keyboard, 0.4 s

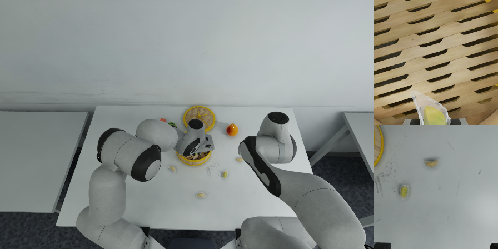R 309 889 428, 1 100 -4, 100 -1 -2, 78. L 32 1110 556, 2 100 -5, 99 -1 13, 17. Camera 1185, -2 83 56, 100 2 0

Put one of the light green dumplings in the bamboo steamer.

L> f11 q2 x4
